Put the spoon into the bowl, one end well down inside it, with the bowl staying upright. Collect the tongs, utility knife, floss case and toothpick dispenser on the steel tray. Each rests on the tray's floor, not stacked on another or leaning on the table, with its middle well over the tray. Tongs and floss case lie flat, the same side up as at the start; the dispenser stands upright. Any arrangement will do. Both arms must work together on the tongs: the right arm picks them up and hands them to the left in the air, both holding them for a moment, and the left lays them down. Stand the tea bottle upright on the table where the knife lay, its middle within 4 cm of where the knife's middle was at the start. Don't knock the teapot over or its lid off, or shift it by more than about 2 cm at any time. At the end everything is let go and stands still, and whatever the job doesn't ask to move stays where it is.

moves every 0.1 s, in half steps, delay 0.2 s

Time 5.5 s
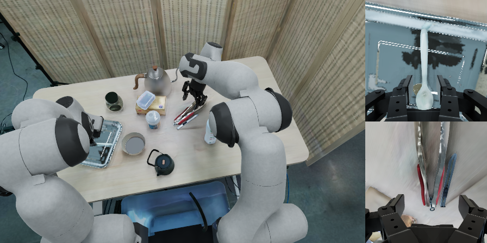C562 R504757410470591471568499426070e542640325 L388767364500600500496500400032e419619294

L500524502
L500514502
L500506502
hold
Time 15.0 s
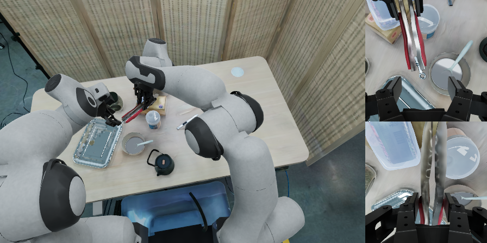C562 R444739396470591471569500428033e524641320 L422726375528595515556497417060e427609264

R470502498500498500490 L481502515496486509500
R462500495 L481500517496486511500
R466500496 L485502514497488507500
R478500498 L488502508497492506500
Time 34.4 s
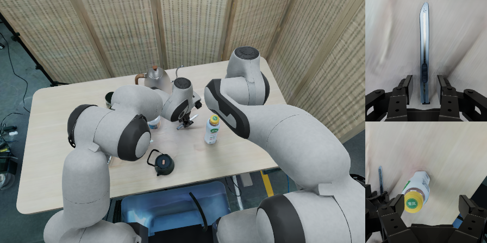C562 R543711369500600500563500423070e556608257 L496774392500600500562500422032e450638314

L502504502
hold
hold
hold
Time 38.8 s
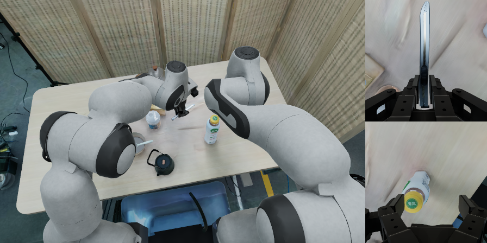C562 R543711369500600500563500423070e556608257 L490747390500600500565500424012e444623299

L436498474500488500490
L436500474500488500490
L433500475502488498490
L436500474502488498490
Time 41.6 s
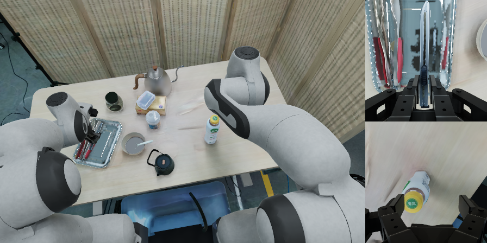C562 R543711369500600500563500423070e556608257 L393746354500600499598500482012e423610269

L476564496
L486564501
L491542502
R485504503 L497534504
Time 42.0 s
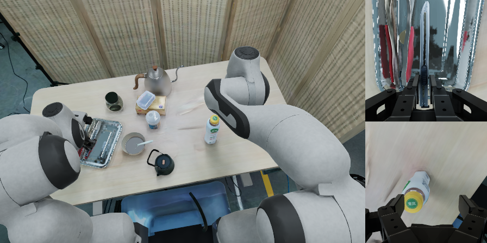C562 R543711369500600500563500423070e556608257 L386760351500600499599500485012e420613279

R473508505 L499530504
R466510506 L500540502
R477506506 L498534502
R483502505 L499522504
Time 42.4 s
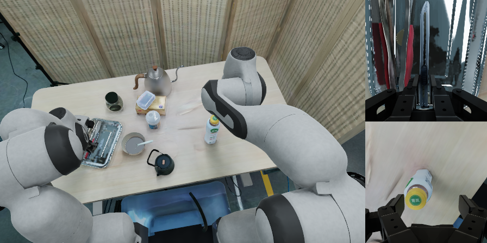C562 R539712370500600500564500423070e556608258 L385766351500600499599500485012e418615286

R483504505 L500516502
R483506505 L500518502
R485506505 L499518504
R487502504 L497514504
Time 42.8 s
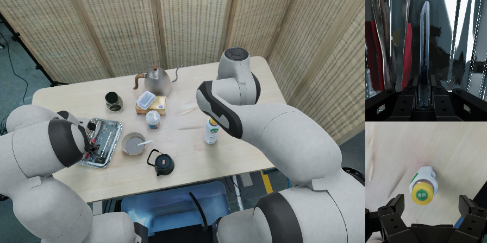C562 R536712370500600500564500423070e555608259 L385771351500600499599500485012e417618291

R485502503 L498514502
R487504504 L498512502
R493504505 L500508502
R497502504 L499502504
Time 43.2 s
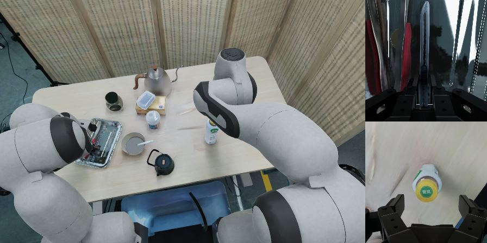C562 R533713371500600500563500423070e555608261 L385774351500600499599500485012e417619294

hold
hold
hold
hold
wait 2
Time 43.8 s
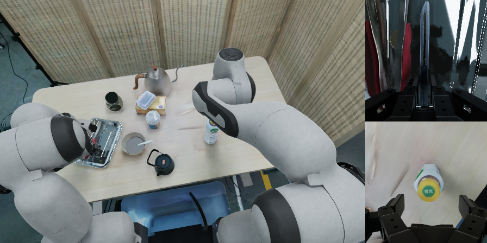C562 R532713371500600500563500423070e554608261 L385774351500600499599500485012e416619294

hold
L500500500500498500514
L500500500500498500509
L500498500500500500509
L500496500
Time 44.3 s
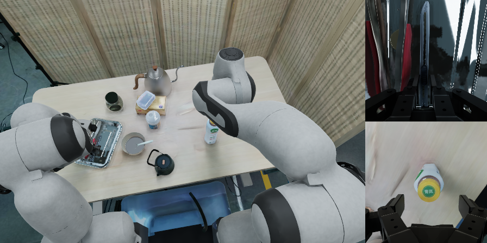C562 R532713371500600500563500423070e554608261 L385774351500600499599500486017e416619294

L500470500
L500444498
L506408499
L511394498
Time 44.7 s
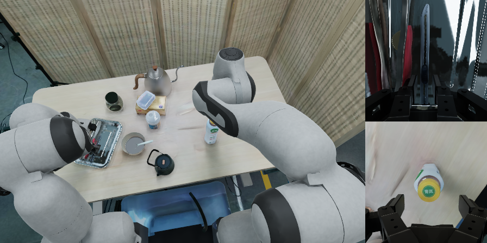C562 R532713371500600500563500423070e554608261 L385769352500600500599500485021e418617289

L527400509500500502540
L538416515500500502540
L553448522498500500540
L554464526498500500540
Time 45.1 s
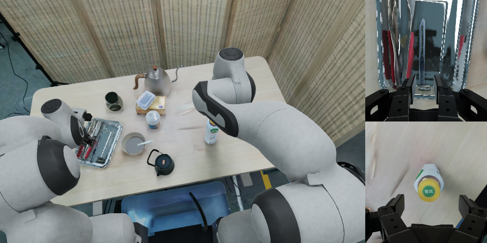C562 R532713371500600500563500423070e554608261 L389748354500600501599500485034e422611273

L556478529500500500540
L560484529500500500534
L562492530498500500526
L561496534498500500517
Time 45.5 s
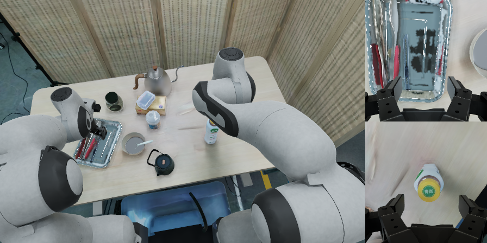C562 R532713371500600500563500423070e554608261 L401743360500600500599500485068e425610270

L560502536500500500509
L561504534
L559502531
L559500533500502502500
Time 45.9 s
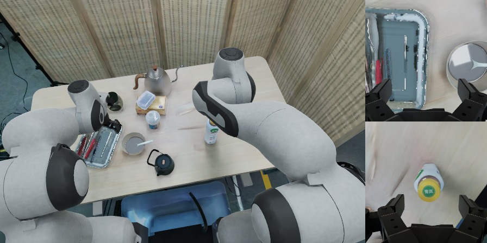C562 R532713371500600500563500423070e554608261 L414743367500600500599500484085e427610274

L561500534
L561500534
L559502533
L557502533
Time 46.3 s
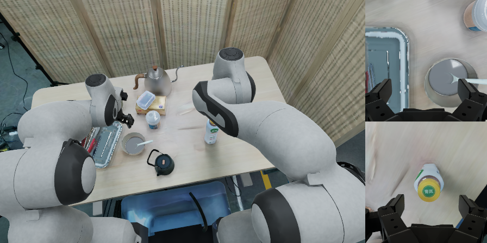C562 R532713371500600500563500423070e554608261 L427743375500600500599500483085e429612278

L559500533
L559500533
L559500533498502500500
L555500533
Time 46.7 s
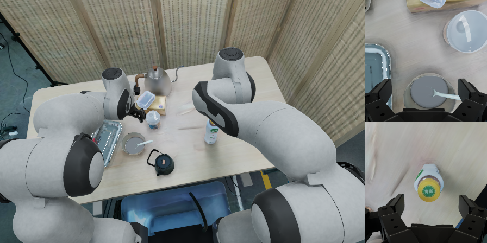C562 R532713371500600500563500423070e554608261 L439743381500600500599500483085e431613283

L533500520
L528500515
L526500515
L535500521
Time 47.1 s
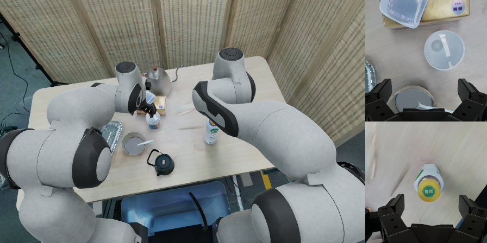C562 R532713371500600500563500423070e554608261 L448743386501600500598499482085e434616289

L528502515
L514500511
L511500508
L513500507
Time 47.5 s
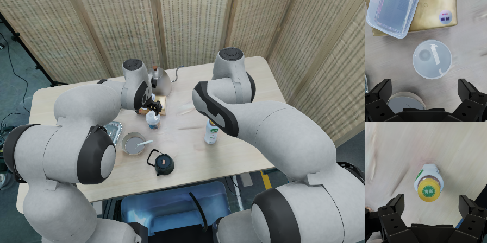C562 R532713371500600500563500423070e554608261 L455743390501600500598499482085e435617291

L513502507
L511500506
L511500508
L509500506
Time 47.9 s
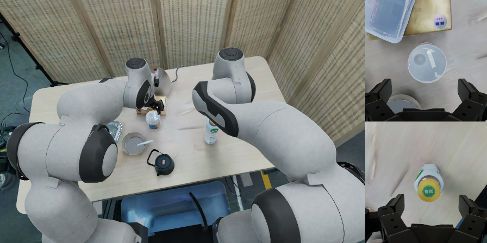C562 R532713371500600500563500423070e554608261 L457743391501600500598499482085e436618293

L504500503
hold
hold
hold
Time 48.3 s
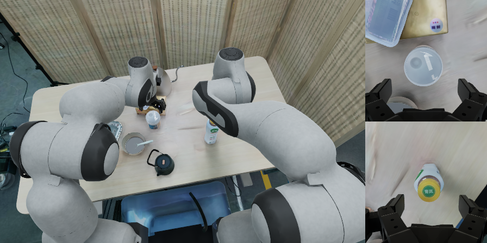C562 R532713371500600500563500423070e554608262 L459743392501600499598499482085e436619294

R498516500 L498522502
R496532499 L497546506
R496548499 L499568508
R498552500 L499572508
R498542500 L499558506
R498536502 L499548504
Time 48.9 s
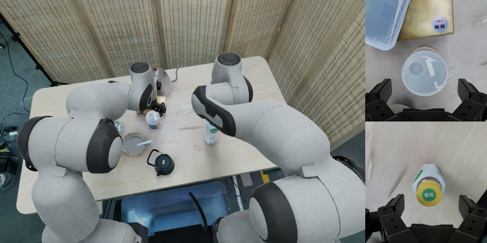C562 R532721371500600499563499423070e554608265 L458755392500600499598499482085e437622300

R498522502 L499532504
R500516500 L502518502
R500508498502500500460 L500506502502500502460
R500506500502500500460 L500504502502500502460
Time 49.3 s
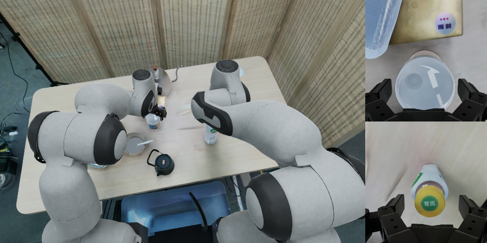C562 R532727371500600499563499423070e553608268 L458762393500600499598499482085e438625304

R500502500502500500460 L500504502502500500460
R500500500500500500460 L500504500500500500460
R500500498500500500460 L498504500500500500460
R500502498500500500463 L498504500500500500460
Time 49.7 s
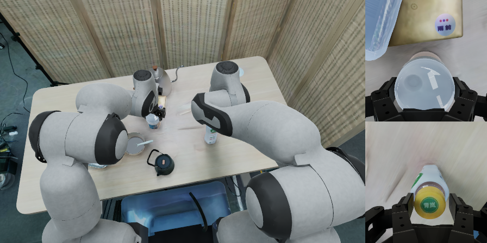C562 R532727371500600500563500423038e553608268 L458762393500600500598500482068e438626304

R500488498500500500463 L498490500500500500460
R500476498500500500463 L498478500
R500458500 L500448498
R500450502 L500426498
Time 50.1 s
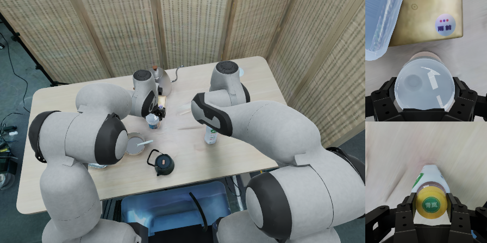C562 R532727371500600500563500423037e553608268 L458761393500600500598500482068e438625303

R500468500 L501448496
R500488498 L501486496
L502514498
L502508502
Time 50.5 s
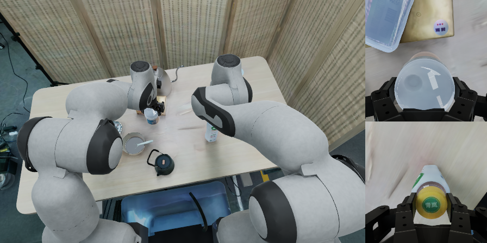C562 R532720371500600499563499423037e554608265 L458750393499600499598501482068e437621298

R500496502 L502494502
R500496502 L500496500
R500496502
R500496500
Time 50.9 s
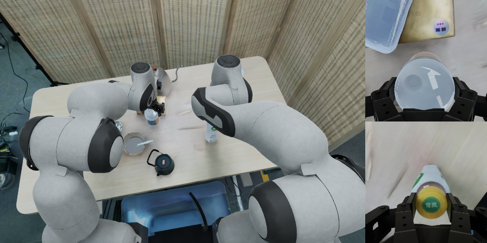C562 R532721371500600500563500423037e554608265 L458751393499600500598500482068e437621298

R500496500
R500496500 L498478498
L494454497
R500496500 L471452493
L447470488
L432498485
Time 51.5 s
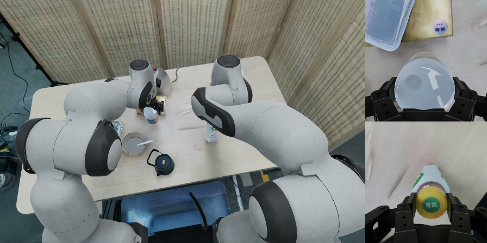C562 R532720371500600500563500423037e554608265 L456744393500600500598500482068e436619295

L435502486
L441498487
L439498487
L435500486
